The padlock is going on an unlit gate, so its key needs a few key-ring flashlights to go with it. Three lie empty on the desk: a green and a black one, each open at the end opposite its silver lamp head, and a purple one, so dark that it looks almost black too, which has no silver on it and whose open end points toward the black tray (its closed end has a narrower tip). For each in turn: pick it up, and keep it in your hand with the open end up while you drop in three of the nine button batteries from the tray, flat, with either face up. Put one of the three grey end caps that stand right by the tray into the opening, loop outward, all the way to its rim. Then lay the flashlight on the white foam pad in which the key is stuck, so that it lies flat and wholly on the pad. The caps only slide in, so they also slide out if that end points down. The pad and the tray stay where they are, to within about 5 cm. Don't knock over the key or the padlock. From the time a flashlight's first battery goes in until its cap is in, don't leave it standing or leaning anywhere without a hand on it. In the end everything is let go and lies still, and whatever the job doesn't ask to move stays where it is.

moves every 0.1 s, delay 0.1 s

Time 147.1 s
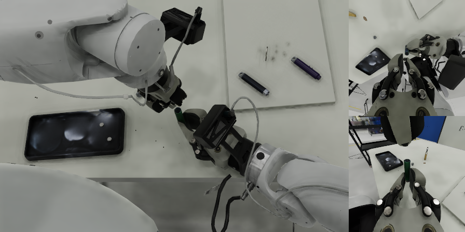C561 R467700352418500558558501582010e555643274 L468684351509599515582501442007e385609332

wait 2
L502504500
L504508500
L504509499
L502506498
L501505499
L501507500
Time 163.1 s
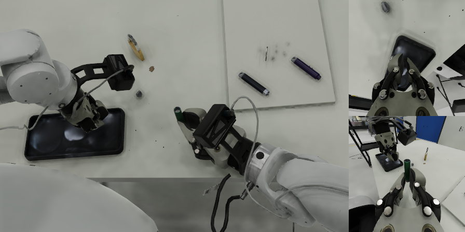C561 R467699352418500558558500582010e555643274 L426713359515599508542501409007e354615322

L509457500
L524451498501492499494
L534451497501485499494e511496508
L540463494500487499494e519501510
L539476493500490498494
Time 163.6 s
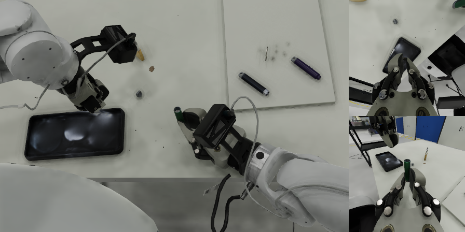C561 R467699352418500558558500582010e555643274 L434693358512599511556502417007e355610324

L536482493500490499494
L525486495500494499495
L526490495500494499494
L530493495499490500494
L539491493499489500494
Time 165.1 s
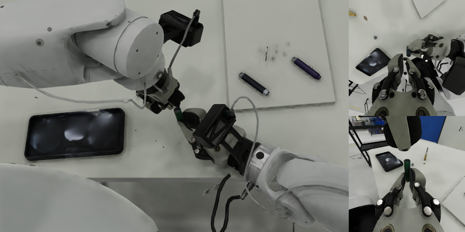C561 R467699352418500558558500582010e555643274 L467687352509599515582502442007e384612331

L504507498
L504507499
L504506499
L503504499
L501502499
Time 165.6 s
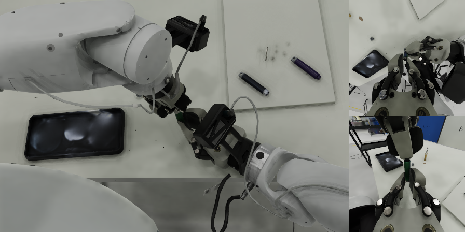C561 R467699352418500558558500582010e555643274 L469690351509599515582501442007e386614331

hold
hold
L500500499
L499500498
hold
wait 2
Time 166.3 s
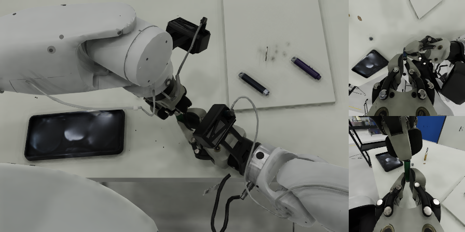C561 R467699352418500558558500582010e555643274 L469690351509599515582501442007e386614331

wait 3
L500500500500500500514
L500500500500500500513
L500500500500500500510
hold
hold
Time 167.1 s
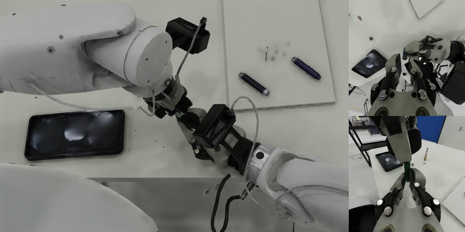C561 R467699352418500558558500582010e555643274 L469690351509599515582502442018e385614331

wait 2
L500496500
L500492500
L491495510498501501500
L482499519496502502500
L475506526496501503510
L475511526496501503510
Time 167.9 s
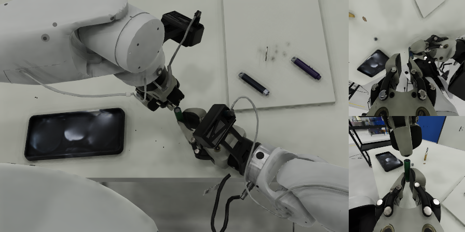C561 R467699352418500558558500582010e555643274 L465689355507599511580501440020e384613331

L477513523497501503506
L477515522497500502500
L476517521496501502500
L477517520496501503500e502498501
L480518518497500503500e506499501
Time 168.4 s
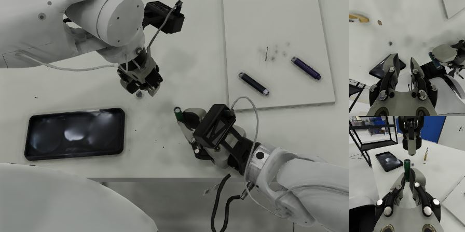C561 R467699352418500558558500582010e555643274 L454696367503600505578501437028e382613331

L485517517498501502500
L488516513498501502500
L491514509498500501500
L495509505
L497508503499500501500
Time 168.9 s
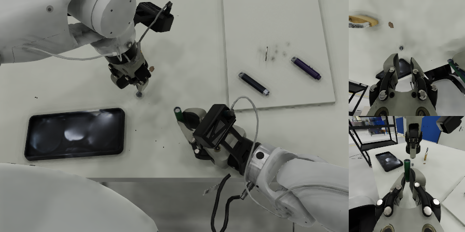C561 R467699352418500558558500582010e555643274 L447704374500600502577502436028e385614331

L498509502
L499509501
L498508502
L499507502499501500500
L499507502
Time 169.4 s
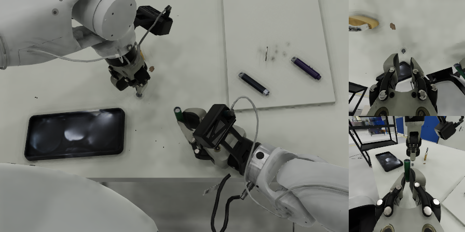C561 R467699352418500558558500582010e555643274 L446708375499600501576502436028e387616330

L499507502
L499505501
L500502500
Le503495502
Le503495502
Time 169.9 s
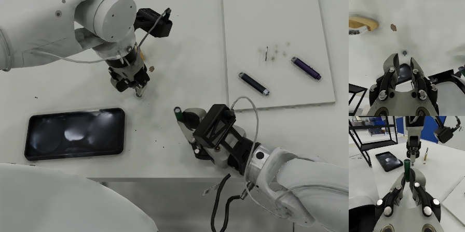C561 R467699352418500558558500582010e555643274 L445710375499600501576501435028e388617330

hold
hold
hold
hold
hold
hold
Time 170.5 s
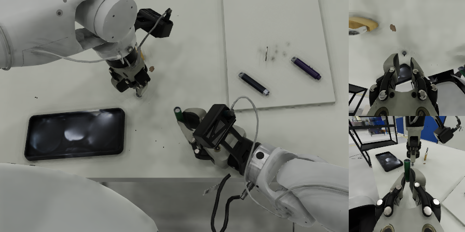C561 R467699352418500558558500582010e555643274 L445710375499600501576501435028e388616330

hold
L499506501500500500482
L499511502500500500482
L499513500499500500488
L499512499
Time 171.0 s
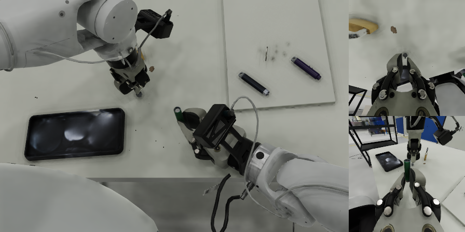C561 R467699352418500558558500582010e555643274 L445713376499600501576501435010e390617330

L499508499
L499505499
L500502500
hold
L500501499500500500492
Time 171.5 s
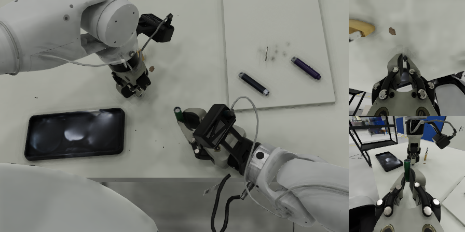C561 R467699352418500558558500582010e555643274 L445715376499600500576500435009e391619329

L499501499500500500492
hold
hold
hold
L499495500
L500489500
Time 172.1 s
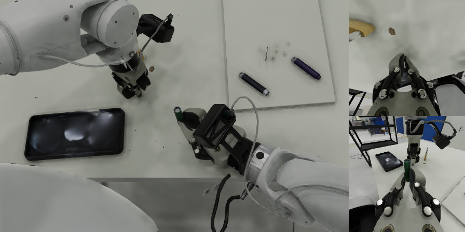C561 R467699352418500558558500582010e555643274 L445715376499600500576501435002e390618329

L501481501
L502476502
L504464499502500499499
L506454496503500498499
L516449487508499494499
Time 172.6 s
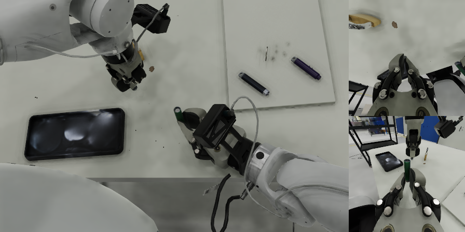C561 R467699352418500558558500582010e555643274 L445704375499600501576501436002e385613331

L523449480512497491499
L525462474512499491499
L523474475510499492499
L523481473509499493499
L517487481506500495499
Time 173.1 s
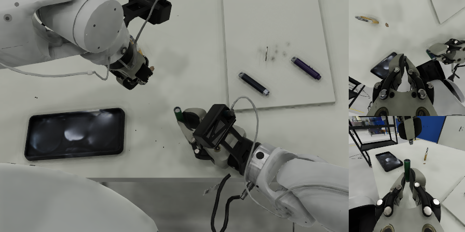C561 R467699352418500558558500582010e555643274 L455686364512597519580502440002e373607331

L516494482506500495499
L516497484507498494499
L517499480506500494499e498517495
L513499485505500495499e499516496
L511500487504499496499
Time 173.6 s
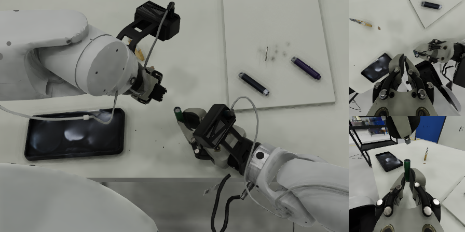C561 R467699352418500558558500582010e555643274 L463683356520593531581502442002e372611330

L507499492502500498499
L506501493
L505503495
L505505495
L505505495
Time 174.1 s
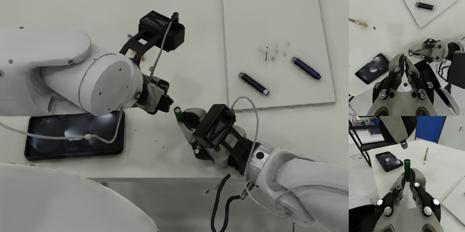C561 R467699352418500558558500582010e555643274 L465684352522592533582501442002e372614329

L505505496
L504505496
L502503498e502508498
Le501506498
hold
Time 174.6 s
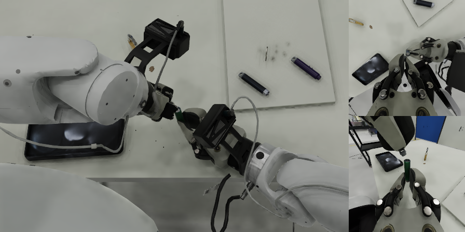C561 R467699352418500558558500582010e555643274 L466686351522592534582501442002e374616329

hold
hold
L505500501
L508502501
L507503500
L505503500
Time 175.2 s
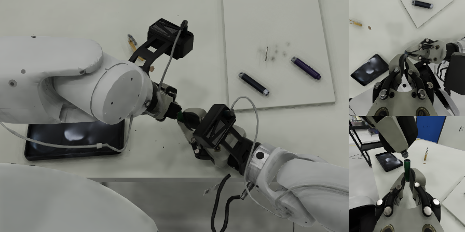C561 R467699352418500558558500582010e555643274 L468687351522592533582501442002e375617329

L503502501
L502502501
L501502500
L500502500e500508497
L500502499e499508497
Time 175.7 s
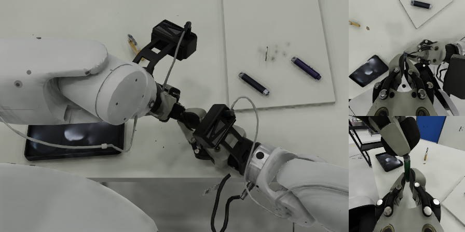C561 R467699352418500558558500582010e555643274 L469688351522592533582501442002e376618328

L500502498
L499502498
L498502497
L499502498497500502499
L500502498495500503499
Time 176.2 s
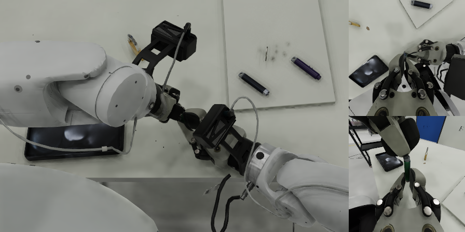C561 R467700352418500557557500582010e555643274 L469688351522592533582501442002e377620328

L501501499491500506499e514496504
L501501500487500508499
L502501502486499509499
L502501502486500510499
L502501502486500510499
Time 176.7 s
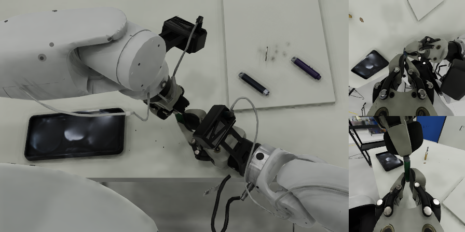C561 R467700352418500557557501582010e555643274 L469689351510598515582501442002e384617330

L503501503486500510499
L502501502492500506499
L502500501e508492502
Le501494502
hold
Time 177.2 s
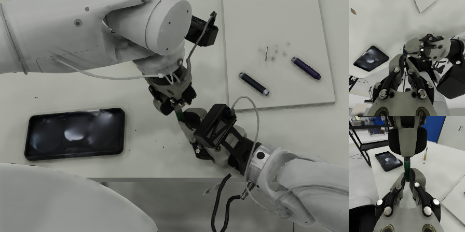C561 R468700352418500558558500582010e555643274 L470689352499600500582501442002e394612331

hold
hold
L500501500500500500517
L500501500500500500517
L500500500500500500513
hold
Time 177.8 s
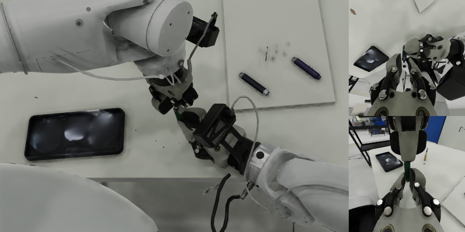C561 R467699352418499558558500582010e555643274 L470689351499600500581501442017e395612331

hold
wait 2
L500494500
L500488500
L486486500502498499500
L471488501504495497500e463485504
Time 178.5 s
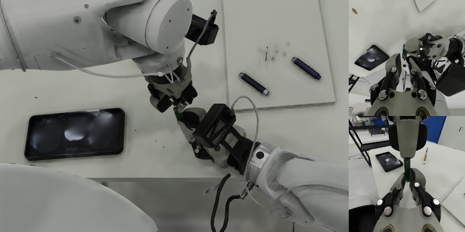C561 R467699352418499558558500582010e555643274 L469687351499600501582501442018e393610331

L474493501503496498500e468485503
L471495502503498500500
L468496500503498499500
L461497500502497499500
L473498500
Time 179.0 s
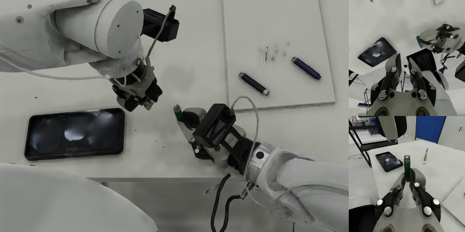C561 R467699352418500558558500582010e555642274 L454684352502600506585501447018e377606332

R508497503500500499490 L474499501502499499500
R516493505499500498490 L468499500503498499500
R522490508499500498490 L461499500502497499500e463491488
R515492506 L473500499e475492492
R519495508498500495490 L473499500502499500500
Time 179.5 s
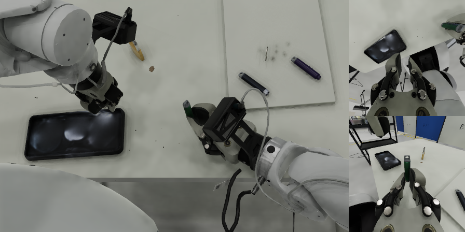C561 R472698353418502557557501582010e558639273 L439683352503600509587501451018e361604328

R525496509495500491490 L469499500502499499500
R532494512495501490490 L461500500502497499500
R521494508497500494490 L473500500502498499500
R523495510496500493490 L475502499502498499500
R530497512494500491490 L472503499503497498500
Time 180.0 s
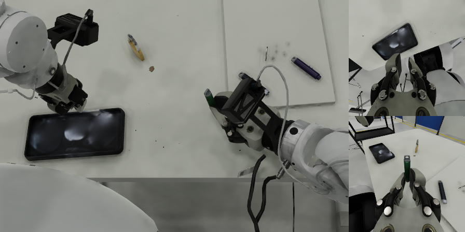C561 R483697356419518556557501582010e564632271 L425683353505599512588501453018e348602322

R537495515495500489490 L467505499504495498500
R537496515495500489490 L480503498502497499500
R537497516494500489490e508488496 L493501498
R535498516495501490490e505491497
R535499517495501489490
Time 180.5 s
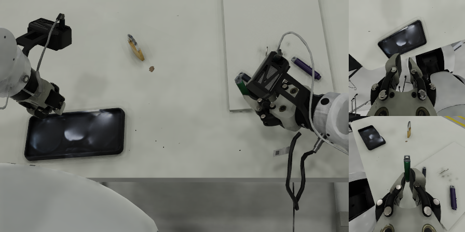C561 R500698361424539552556501583010e569624270 L416684353506599516591501458018e340602316

R536503515492500487490
R528499514495501490490
R525500514495501489490
R526505513492500486490
R523504515492500485490
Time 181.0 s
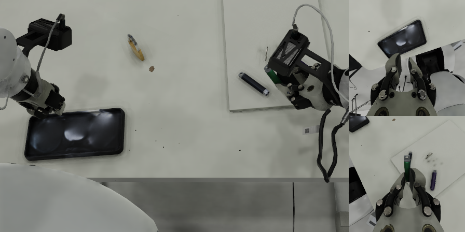C561 R515701366435561545557501582010e569620273 L416684353506599516590501457018e340602316

R516505513491499485490
R509505509491499485490
R505505509491499485490
R500505507491499485490
R498505506491499484490
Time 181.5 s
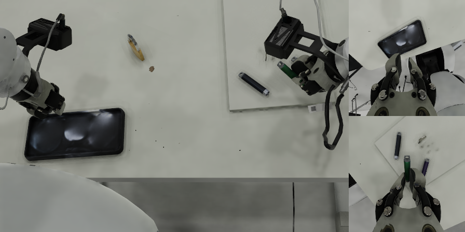C561 R522706370454584531557501582010e566618281 L416684353506599516590501457018e340602316

R496507504491499484490
R496510504491500484490
R495511504490500484490
R495509504491499486490
R496504504495499491490e483506514
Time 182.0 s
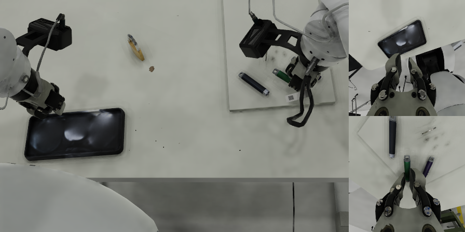C561 R522711371480597513557501582010e557618293 L416684353506599516590501457018e340602316

R499504503496500492490e485506510
R498506502495501492490
R496505501495500493490
R497504502496500494490
R499504503497500494490
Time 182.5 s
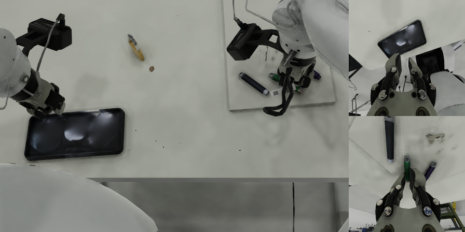C561 R521714371494600503557501582010e548620300 L416684353506599516590501457018e340602316

R499504502497500495490
R499503502498500496490
R499502501
hold
R500502499
